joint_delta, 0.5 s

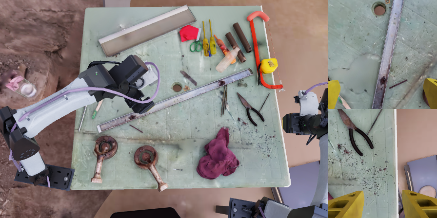R joints -11 81 75 -65 -7 -21, 303 -440 189, 33 5 -94, 18 -98 1, 40. L joints -46 107 103 -61 -1 0, 317 80 200, 31 -29 -90, -71 -70 -2, 92. Camera -15 -58 1051, 32 6 -95, 17 -98 0

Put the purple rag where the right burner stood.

R500500500500500500501 L521494521466534550501
